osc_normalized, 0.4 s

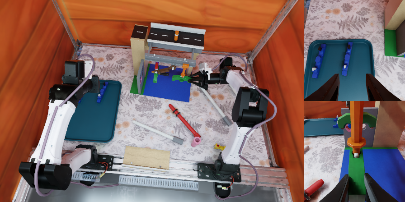R 428 -147 153, 7 96 -26, 100 -8 0, 18. L 308 305 253, 69 0 -72, 0 -100 0, 34. Camera -135 19 940, 47 2 -88, 8 -100 2

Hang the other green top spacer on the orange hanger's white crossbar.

[-0.003, 0.000, 0.009, 0.000, 0.000, 0.000, 1.00, 0.000, 0.000, 0.000, 0.000, 0.000, 0.000, 0.24]
